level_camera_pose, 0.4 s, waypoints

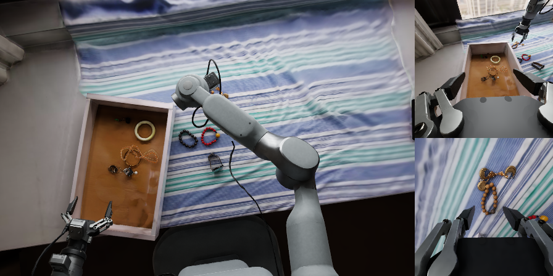R -30 1280 261, 5 99 11, 62 5 -79, 65. L -351 1084 -94, 11 59 80, 99 -1 -13, 100. Camera 1328, 0 100 8, 100 0 0
R492820315505599511562505421065 L412771226511559580599499487100

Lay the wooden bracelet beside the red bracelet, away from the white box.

R494829316506599510561504421025
